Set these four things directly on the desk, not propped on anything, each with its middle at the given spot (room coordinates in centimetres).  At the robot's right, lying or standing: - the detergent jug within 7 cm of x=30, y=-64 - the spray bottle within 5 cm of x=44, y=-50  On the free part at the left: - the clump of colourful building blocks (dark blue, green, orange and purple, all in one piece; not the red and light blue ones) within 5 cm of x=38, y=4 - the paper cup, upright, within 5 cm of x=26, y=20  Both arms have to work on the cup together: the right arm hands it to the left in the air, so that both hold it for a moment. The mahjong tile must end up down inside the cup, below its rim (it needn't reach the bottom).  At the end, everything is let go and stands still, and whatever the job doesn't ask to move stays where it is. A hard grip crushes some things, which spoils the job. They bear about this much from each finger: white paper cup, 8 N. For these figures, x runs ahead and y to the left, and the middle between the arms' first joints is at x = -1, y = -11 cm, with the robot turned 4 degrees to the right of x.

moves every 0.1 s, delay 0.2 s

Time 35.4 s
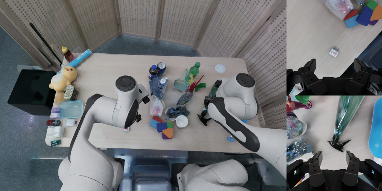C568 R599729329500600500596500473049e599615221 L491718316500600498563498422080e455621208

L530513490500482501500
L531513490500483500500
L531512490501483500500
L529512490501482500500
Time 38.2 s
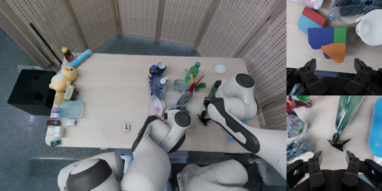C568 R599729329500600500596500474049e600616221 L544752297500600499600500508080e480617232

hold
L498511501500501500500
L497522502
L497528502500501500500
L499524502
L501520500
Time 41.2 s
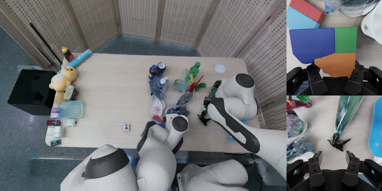C568 R599729329500600500596500474049e600616221 L544762295501600500600499505058e486619237

L462462507e470503443
L460469508e474504451
L460483508e479503470
L475497505
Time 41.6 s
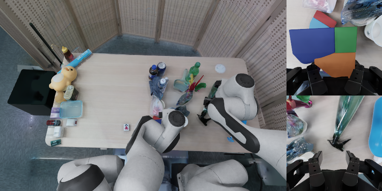C568 R599729329500600500596500474049e600616221 L534749298499600501600501506058e475616228

L480500506
L476496508
L463496511
L478498505
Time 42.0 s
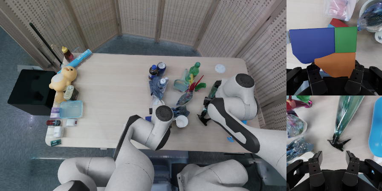C568 R599729329500600500596500474049e600616221 L523746302500600500600500506058e470617221

L482500507
L477500512
L465501518
L478501510
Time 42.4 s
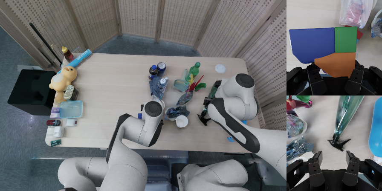C568 R599729329500600500596500474049e600616221 L513746306500600500600500506058e469618218

L484503511
L480505517e507496515
L470507524e509494525
L481505515
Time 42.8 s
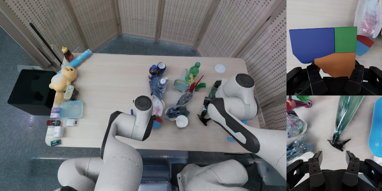C568 R599729329500600500596500474049e600616221 L503746313500600500600500506058e470617221

L489506514
L485508519
L476512527
L485508518
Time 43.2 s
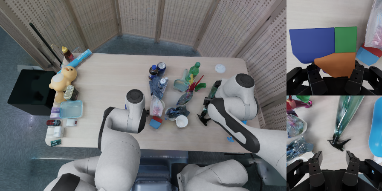C568 R599729329500600500596500474049e600616221 L495748321500600500600500506058e472615230

L490510515
L487514516
L480521524
L487514516
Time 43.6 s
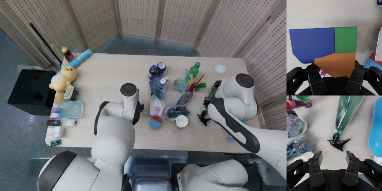C568 R599729329500600500596500474049e600616221 L488752329500600500600500505058e471613243

L496515507
L500518501
L497523504
L494520506
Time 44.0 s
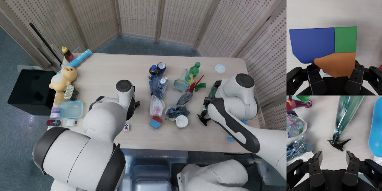C568 R599729329500600500596500474049e600616221 L484759335500600500600500505058e465612259

L496513505
L501507501
L501506499
L500507498
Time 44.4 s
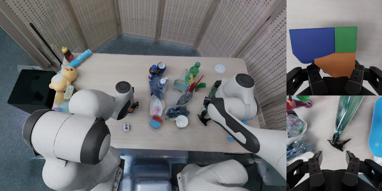C568 R599729329500600500596500474049e600616221 L482766337500600499600500506058e455614273

L500509499
L500509500
L501509500
L501509499
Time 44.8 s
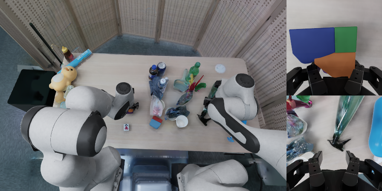C568 R599729329500600500596500474049e600616221 L482768337500600500600500506058e452615276

L501506498
L500502499
hold
hold
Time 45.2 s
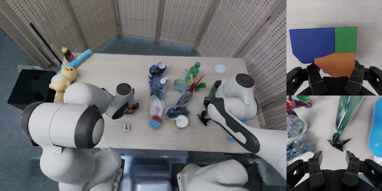C568 R599729329500600500596500474049e600616221 L482771337500600500600500506058e450617280

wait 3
L500501499500500500522
L500500499500500500522
L500500499500500500522
L500500500500500500516
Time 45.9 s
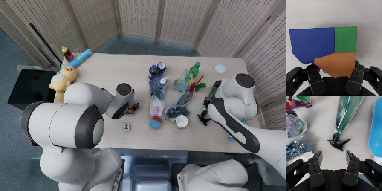C568 R599729329500600500596500474049e600616221 L482771337500600499600500506061e450617280

L500500501500500500508
hold
hold
R489501498 L500489500
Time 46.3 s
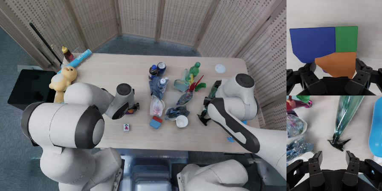C568 R599729329500600500596500474049e600616221 L482771337500600499600500506080e451616279

R478503496500498500500 L500479500
R467504495500497500500 L496469498502502501500
R466504494500498501500 L496468497503505501500
R467503494500497501500 L496467497503505500500e547496439
R466503494500497500500 L494475498505507500500e528499452
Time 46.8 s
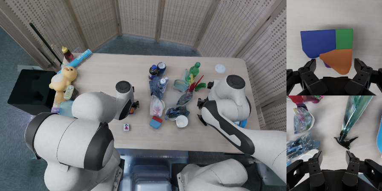C568 R590731327500600500597500476049e600616221 L482762337500600501600500504080e460613267

R465503494501498500500 L493486498506509499500
R465504494500497500500 L489498497506509499500
R478503496 L492497500504506499500
R478503497500499500500 L496495499505506499500
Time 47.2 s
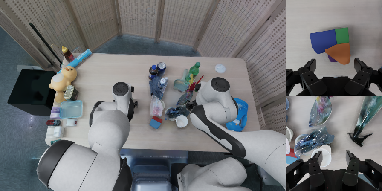C568 R575733325500600500598500481049e600615222 L479754337500600509600500492080e471612249

R473503497500498501500 L494494498506508499500
R463505494500497500500 L489495498507509499500
R476503497 L493497498504506499500
R478503497500498500500 L496496500505506498500
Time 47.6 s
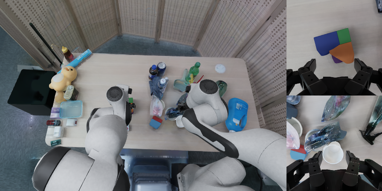C568 R564734324500600500599500485049e599614225 L476752337503599517598500481080e469612245

R473503496500497501500 L493494499506508498500
R463505494500496500500 L490494497507509498500
R476504496 L494496497504506499500
R479502498499499500500 L496496500504506498500
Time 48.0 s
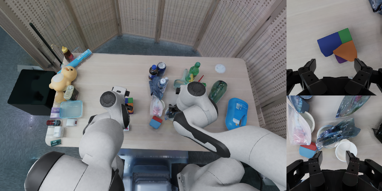C568 R552736322500600501599500489049e597613229 L473750337508597524595500470080e466612242

R474502497500498501500 L494495500506509498500
R462504494500497500500 L490494499507509497500e489499493
R475504496 L494497497504506498500e496500493
R478502498499498500500 L496495499504506497500
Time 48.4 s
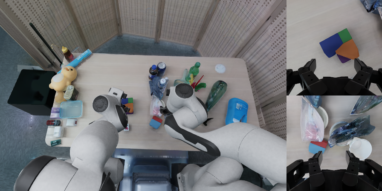C568 R540737321500600501600500492049e593612234 L471748337513594530591500459080e461611240

R474502498500497501500 L494494500505508497500
R463505494500497500500 L491494499507509496500
R475504496 L494496499504506497500
R478503498499498500500 L495496499504506497500
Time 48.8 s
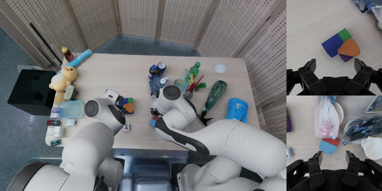C568 R529739319500600501600500496049e588611239 L468745336520592535586500449080e458611237

R473502497499497501500 L494494499505509497500
R463505494500497500500 L491493498506510495500
R475504496 L494496498503506497500
R479503498500498500500 L494496499503506497500
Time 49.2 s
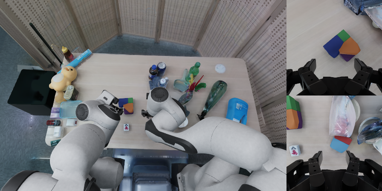C568 R517740318500600500600500500049e581611244 L466743336529588538580500439080e454612234

R474504497499497501500 L494495499504509497500
R462507494499497501500 L490493499506509495500e501502490
R474506495 L492496498504506497500e504501494
R480507497500499500500 L495497498503506496500
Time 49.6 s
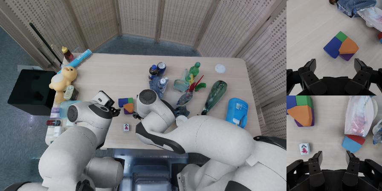C568 R506742316500600500600500503049e574611248 L463741336538584539572500431080e452612231

R477510495 L495495499504508496500
R466516491500498500500 L490493500505510494500
R476512494 L493495499503506496500
R483512497 L494496499502507496500
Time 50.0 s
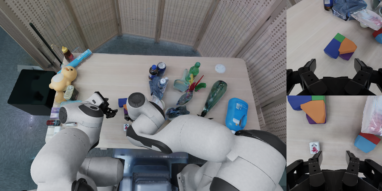C568 R495746314500600501600500505049e565612251 L461739335547579540564500423080e452613229

R481516495499499500500 L493495499503510495500
R474523491 L488493499504510493500
R476521492 L486493498505512493500
R484515496 L489491498505514492500
